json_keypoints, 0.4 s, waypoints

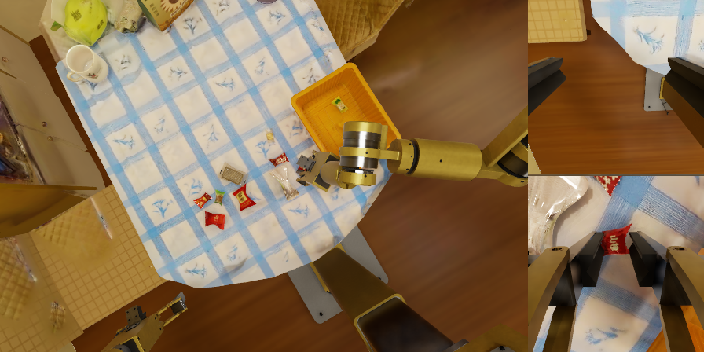R 474 -28 21, 16 4 -99, 49 -87 5, 25. L 353 472 136, 1 -3 -100, -4 -100 3, 91. Camera 475 109 908, 4 -2 -100, -51 -86 0
{"right": {"points": [454.6, -32.0, 138.9, 463.3, -8.1, 19.5, 485.6, -47.4, 21.8]}, "left": {"points": [351.8, 474.8, 256.4, 350.6, 416.2, 137.9, 355.1, 527.1, 135.1]}}

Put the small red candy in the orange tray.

{"right": {"points": [484.3, -72.8, 259.9, 502.9, -54.6, 142.3, 510.6, -73.1, 142.4]}, "left": {"points": [351.9, 474.7, 256.5, 350.7, 416.3, 137.9, 355.3, 527.2, 135.2]}}
